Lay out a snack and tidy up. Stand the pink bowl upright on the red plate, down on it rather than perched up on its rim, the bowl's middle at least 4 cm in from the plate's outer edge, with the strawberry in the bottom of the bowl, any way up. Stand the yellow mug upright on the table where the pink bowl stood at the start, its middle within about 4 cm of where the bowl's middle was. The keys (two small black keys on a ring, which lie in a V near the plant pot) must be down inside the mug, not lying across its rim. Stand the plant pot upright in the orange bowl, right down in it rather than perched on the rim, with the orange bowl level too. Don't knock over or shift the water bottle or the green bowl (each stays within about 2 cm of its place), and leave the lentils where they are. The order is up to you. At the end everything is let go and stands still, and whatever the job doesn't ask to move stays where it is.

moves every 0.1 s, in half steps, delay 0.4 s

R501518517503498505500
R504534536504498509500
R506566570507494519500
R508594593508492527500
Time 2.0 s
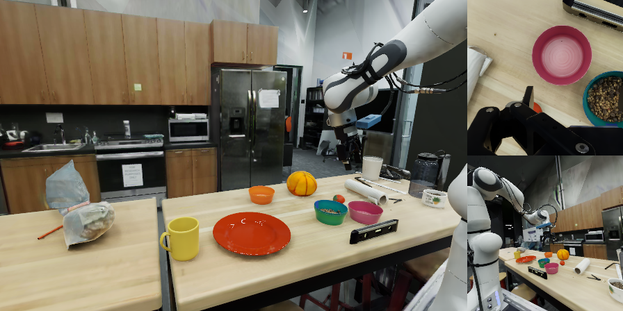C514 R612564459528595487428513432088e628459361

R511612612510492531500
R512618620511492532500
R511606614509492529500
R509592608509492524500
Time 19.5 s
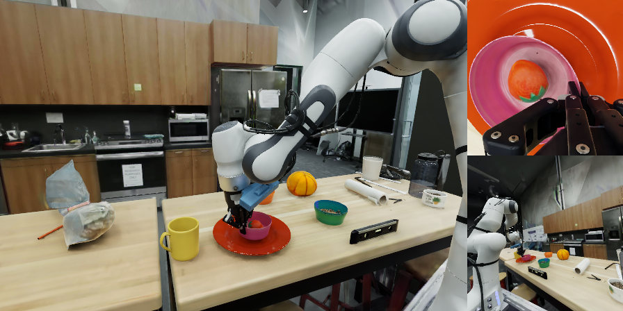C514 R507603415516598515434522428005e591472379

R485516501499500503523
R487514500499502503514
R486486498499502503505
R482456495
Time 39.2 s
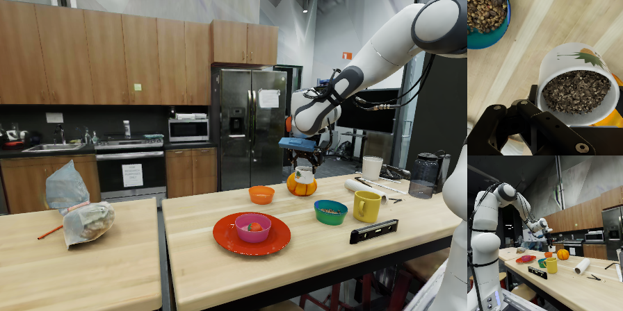C514 R568577489515597518424499566080e612466383

R366548534501512497490
R412550528501508497490
R449544524503506496490
R475520518
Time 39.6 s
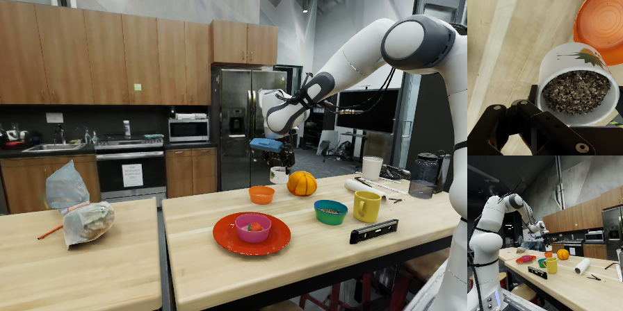C514 R542580492517597517431499572080e602474393

R488496512
R490478507
R491470504
R494470501
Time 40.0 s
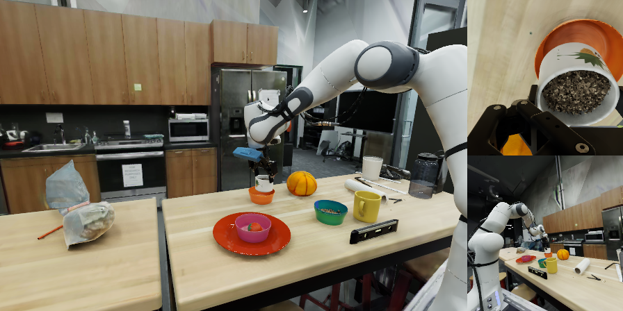C514 R532591495518597515434501575080e594483400

R496476497
R499484494
R503490492
R506494493
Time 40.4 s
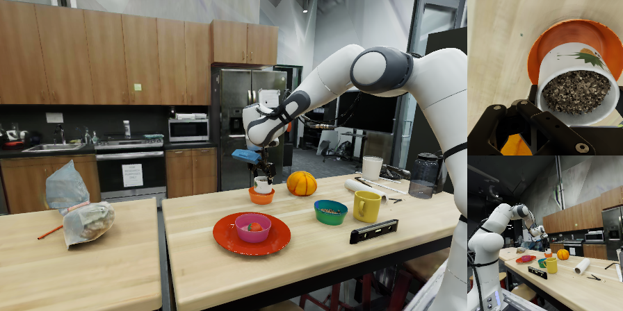C514 R531590497518597516434500576080e593484402

R506498495
R507502497
R505504496
R504504494
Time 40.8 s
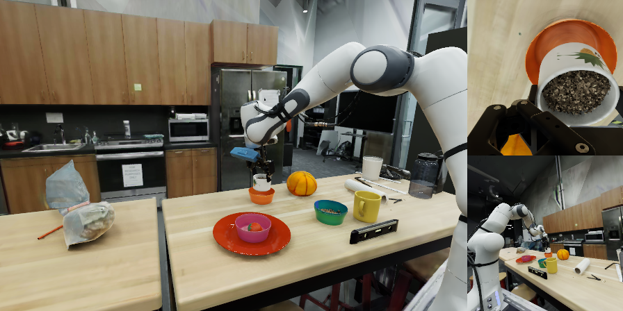C514 R530588496519597517434500575080e592484401

R500502496
hold
hold
hold
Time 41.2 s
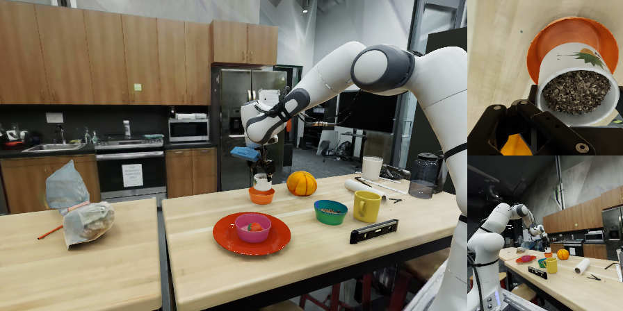C514 R531588496519597517434500575080e592484400

hold
hold
hold
R490520507
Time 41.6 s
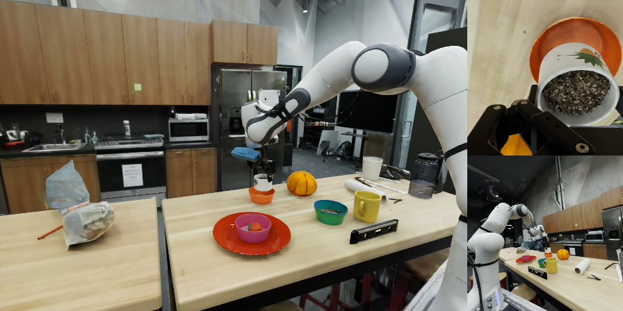C514 R532588496520597517434500575080e592483400

R484538514
R486558513
R488576512
R491572513
R493562512
R495544513
R497532512
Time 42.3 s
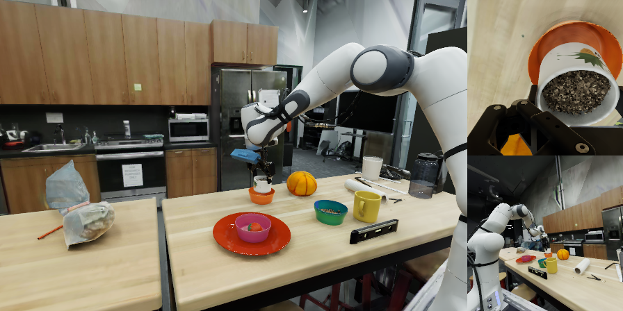C514 R531593496519597517433500574080e592485401

R497526512
R496526511
R496524511
R496520511
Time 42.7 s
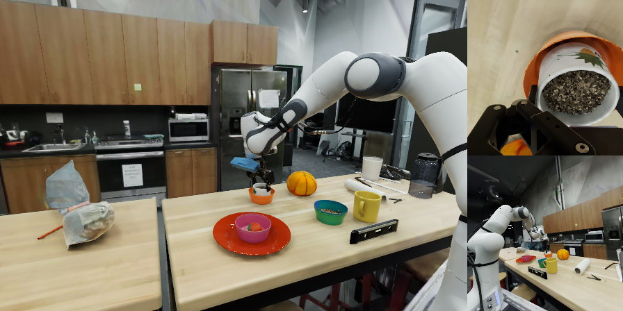C514 R530600496519597516433501574080e590488403

R496516511502502499514
R496514511502502499509
R496512511502502499509
R496512511
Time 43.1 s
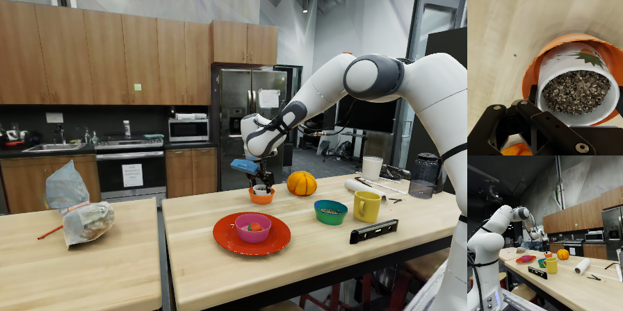C514 R530602496519597516433501574080e590488404

R498482510
R500452509
R525404506499506503500
R554364497495512503500
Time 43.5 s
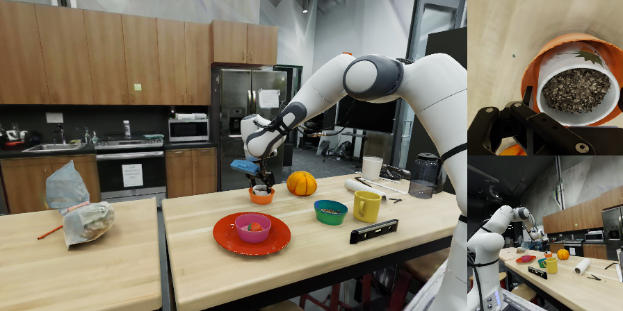C514 R531602496519597517433500575088e590488404

R603360489493518503493
R641370480489520505493
R674416471487520506491
R692456463486518507500
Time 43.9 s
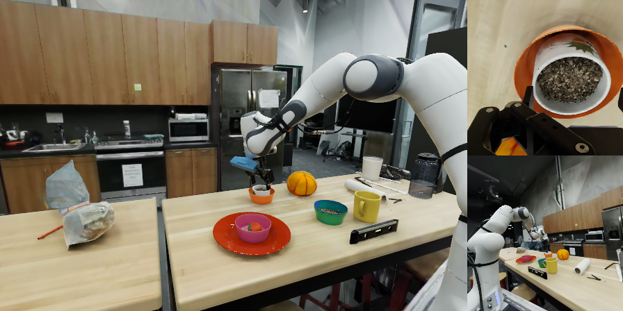C514 R531597499519596519435498576088e591487403

R696486457486516507495
R692500456488514508500
R684504458489512510495
R680504460492512511500
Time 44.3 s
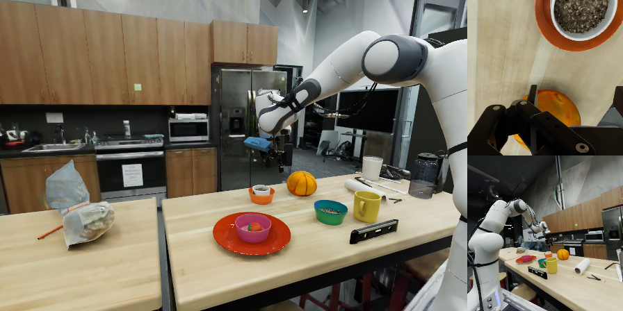C514 R553578502519597516445498583077e601477397

R678502461493512512494
R677500463493512512500
R674500465494512511494
R671498468494512511500
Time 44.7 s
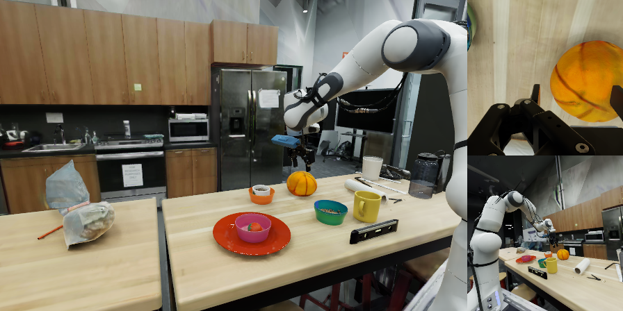C514 R583578501520598510453501588072e611471392

R669500469494512511493
R666500473495512513500
R665502475495512513495
R666502477497512512500
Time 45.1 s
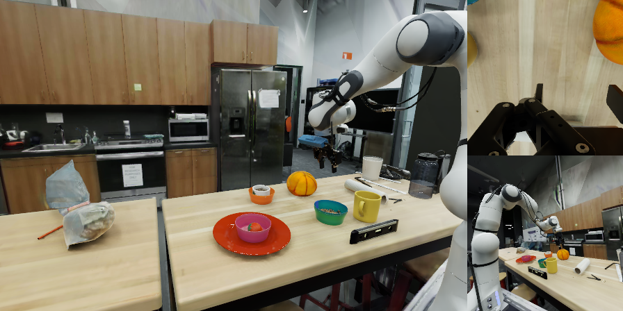C514 R612579500518598506461502592065e618468389

R665504480496514511495
R662506483496514511500
R660518489496514511493
R662528497496514511500
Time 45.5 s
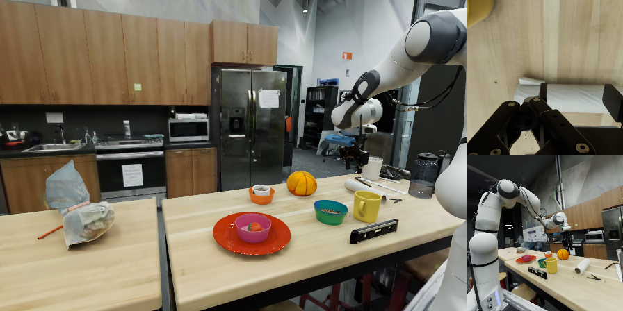C514 R636579499516599503468502595061e624467388

R653560506494516511493
R642590511494516511500
R602616514494516511493
R569632516495512509500
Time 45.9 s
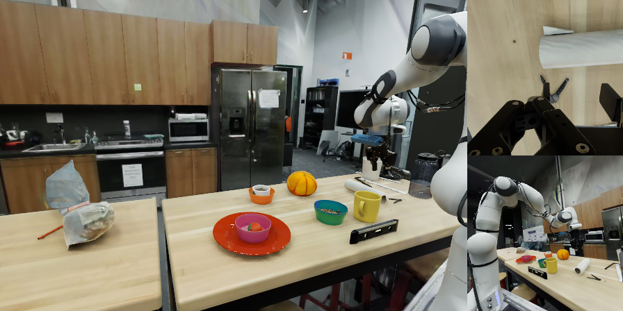C514 R667580496513599500478503597053e630468391

R533616518497508508500
R510592517499506507500
R497552517501502506500
R493522514502500508500
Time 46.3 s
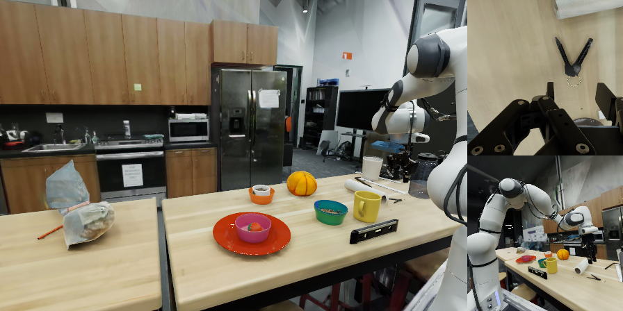C514 R685590495510599497487504599047e634473399

R492504511502500508500
R493498508502500508500
R493498503502500508500
R492500502502500508500
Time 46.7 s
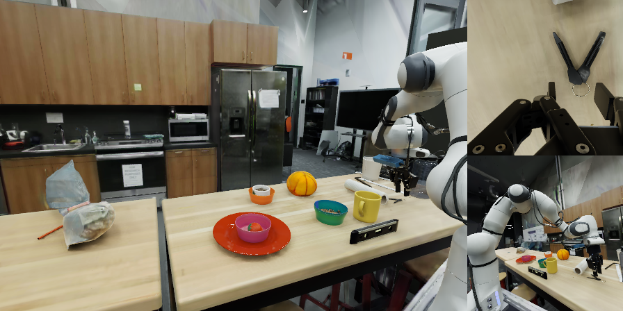C514 R688605496510599495490506599046e636480407

R493502499501498506500
R495500498
R496500497
R496498497
